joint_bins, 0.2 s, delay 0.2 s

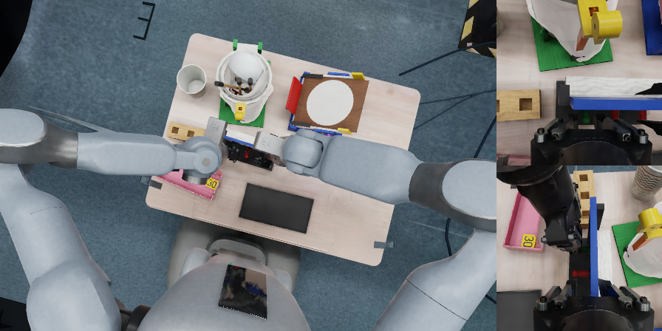R joints 36 73 -107 101 81 -22 -4, 366 42 119, 0 37 -93, 100 -4 -1, 31. L joints -10 -43 82 -113 -132 7 -51, 355 109 79, 19 -16 -97, -4 -99 15, 22. Camera 273 36 1138, 4 1 -100, 26 -97 0

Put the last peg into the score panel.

142 118 128 139 129 125 122 78 120 140 126 108 122 128 118 54
